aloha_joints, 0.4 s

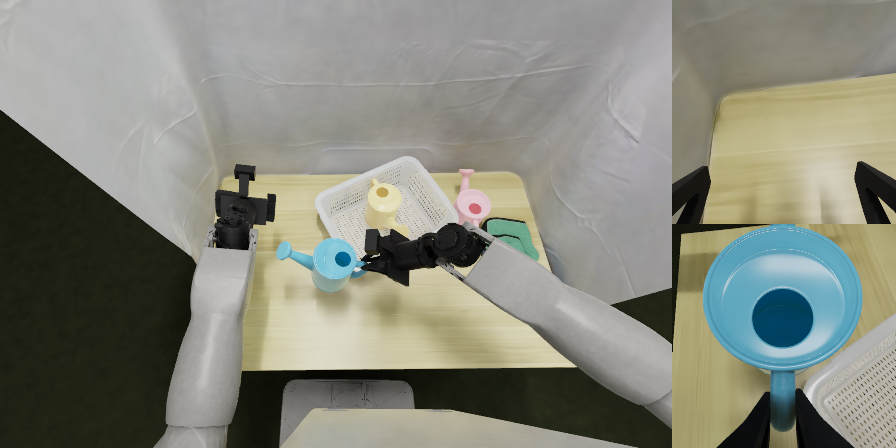R joints -13 -43 50 108 -9 -29 41, 405 -9 233, 8 71 -70, 99 -11 0, 15. L joints -7 8 -1 -98 -1 40 -1, 589 276 203, 78 8 -62, -2 -99 -14, 89. Torso joints -100. Base. Head 0 64. Camera 164 64 926, 44 -1 -90, 1 -100 1
[-0.116, 0.134, -0.013, -1.704, -0.009, 0.700, -0.011, 0.99, -0.236, -0.747, 0.872, 1.887, -0.165, -0.515, 0.714, 0.17, -0.100, 0.000, 0.000, 0.000, 0.000, 1.113]

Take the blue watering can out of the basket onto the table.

[-0.116, 0.134, -0.013, -1.704, -0.009, 0.700, -0.011, 0.99, -0.361, -0.744, 1.010, 1.805, -0.056, -0.362, 0.922, 0.00, -0.100, 0.000, 0.000, 0.000, 0.000, 1.113]
